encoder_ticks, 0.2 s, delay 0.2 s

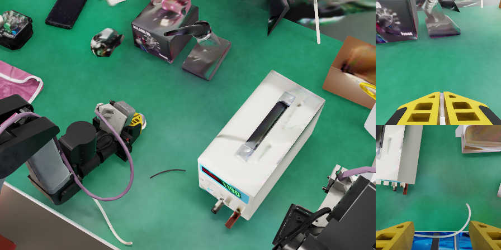R joints -12 77 98 -82 -6 -11, 283 -276 312, 49 0 -87, 0 -100 0, 52. L joints -11 124 31 79 0 0, 438 152 34, 96 -17 -24, -17 -98 0, 3. Camera 45 -201 947, 42 23 -88, 49 -87 0
1906,2928,3162,1119,1983,1924,52,1927,3460,2397,2950,2044,2048,3

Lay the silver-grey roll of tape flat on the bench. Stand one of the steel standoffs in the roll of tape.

1906,2928,3162,1119,1983,1924,52,1927,3460,2397,2951,2044,2048,13
